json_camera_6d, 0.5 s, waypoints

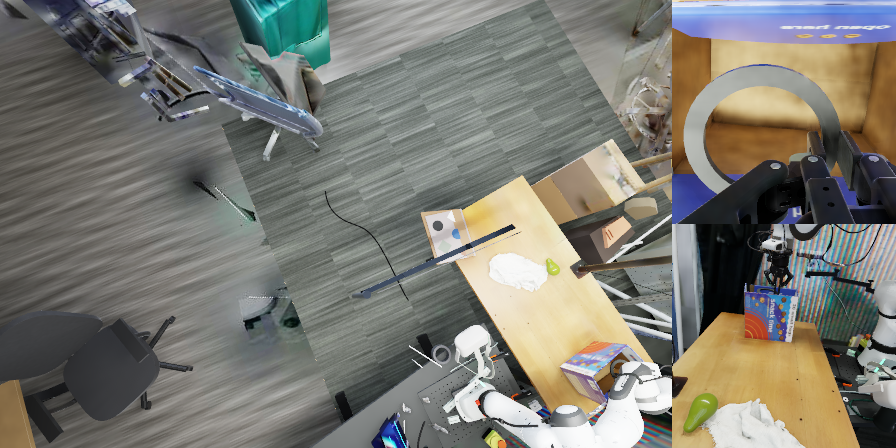R 1267 690 1685, 1 22 98, -79 60 -12, 16. Camera 2015, 0 -19 -98
{"arm": {"position": [1.267, 0.690, 1.685], "rotation": [0.609, 0.774, -0.176, -0.793, 0.596, -0.125], "gripper": 0.016}}

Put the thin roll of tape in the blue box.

{"arm": {"position": [1.268, 0.700, 1.781], "rotation": [0.587, 0.793, -0.162, -0.809, 0.575, -0.118], "gripper": 0.000}}
